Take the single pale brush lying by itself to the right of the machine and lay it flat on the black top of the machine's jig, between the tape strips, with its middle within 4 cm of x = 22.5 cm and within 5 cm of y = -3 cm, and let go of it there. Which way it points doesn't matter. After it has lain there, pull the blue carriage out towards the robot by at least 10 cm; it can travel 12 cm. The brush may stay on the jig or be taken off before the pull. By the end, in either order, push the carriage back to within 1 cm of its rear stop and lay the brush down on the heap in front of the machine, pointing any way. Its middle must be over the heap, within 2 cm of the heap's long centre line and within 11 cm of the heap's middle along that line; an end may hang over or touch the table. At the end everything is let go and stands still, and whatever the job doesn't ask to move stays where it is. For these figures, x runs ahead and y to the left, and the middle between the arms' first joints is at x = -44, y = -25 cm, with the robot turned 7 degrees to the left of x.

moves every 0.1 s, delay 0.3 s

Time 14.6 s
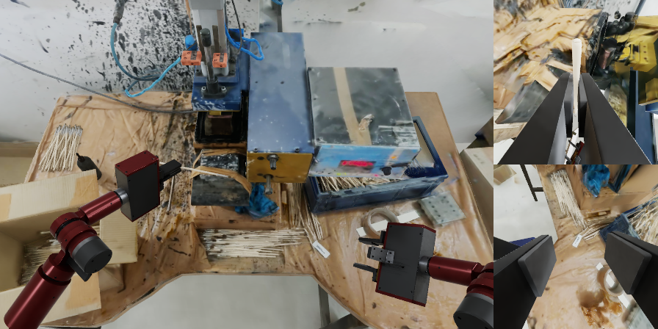C559 R566692305449578537529475592049e602692241 L456678360560538570514408537003e385681255

L503500505497496499500e513501503
L502499501
hold
hold
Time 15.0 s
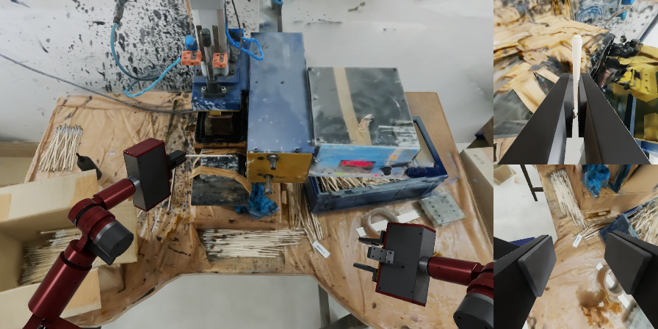C559 R566692305449578537529475592049e602692241 L458679366552544574502413550003e396679259

hold
L505505499501501499500
L510510499
L510512498500502499500
L510511498
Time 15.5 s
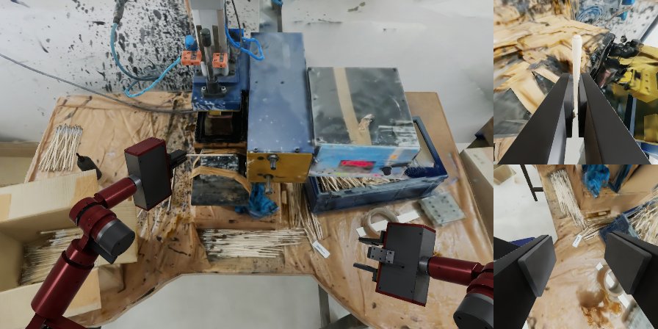C559 R566692305449578537529475592049e602692241 L458679366552543574502413550003e397679260

L505510499
L503508499
L501505500499501500519
L500502500500501500519
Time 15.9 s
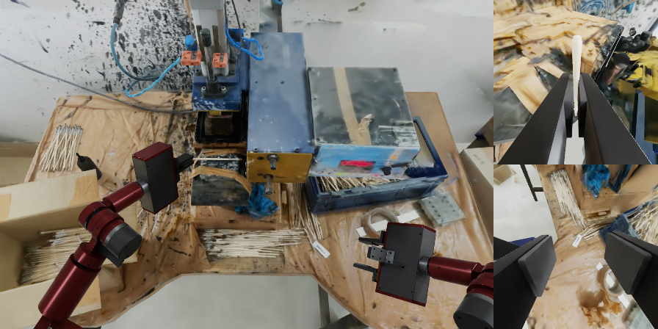C559 R566692305449578537529475592049e602692241 L462683366554542573501413549003e399681258

L499500500500500500507
hold
hold
hold
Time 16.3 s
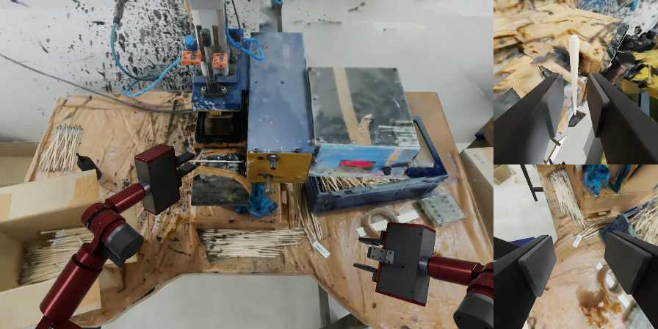C559 R566692305449578537529475592049e602692241 L463685366555543572502413550022e399682258

L496497494
L491493488
L486486482503502503508
L484480478506505507508
L493475488515512515506
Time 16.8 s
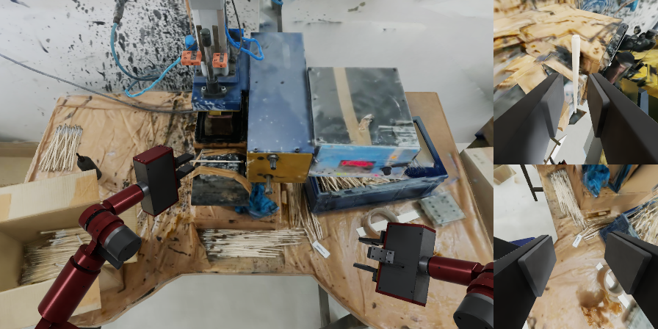C559 R566692305449578537529475592049e602692241 L462683364555543572502414550022e397682257

L502471499523518522500
L507464500526517524500
L509459499529514524500e492484507
L514452497531510523506e503493506
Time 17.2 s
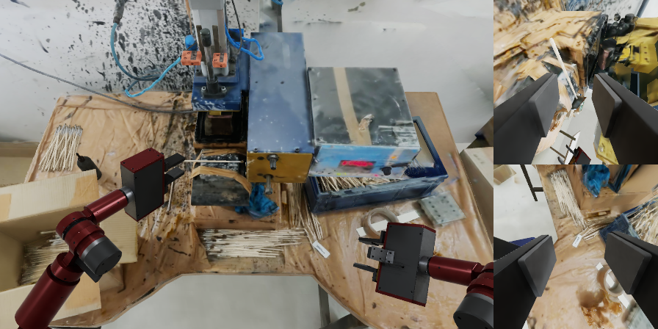C559 R566692305449578537529475592049e602692241 L458674358558539571522408532033e389680256

L519447495532506522506
L523445495532501523506
L524444497532497523500
L526447501529493525505
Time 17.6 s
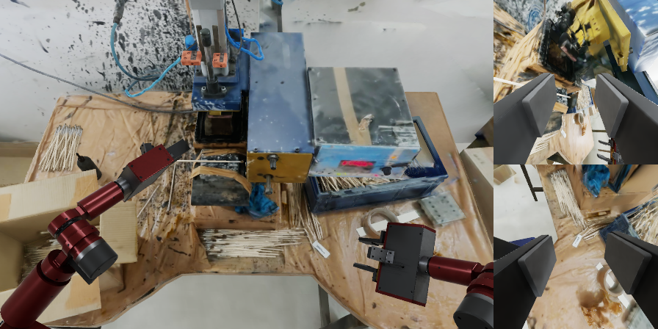C559 R566692305449578537529475592049e602692241 L463655357560526576556419484039e386674260

L526452506526489527500
L524461513519487530505
L520471519513485532500e543467519
L517480527508491521500e539476512
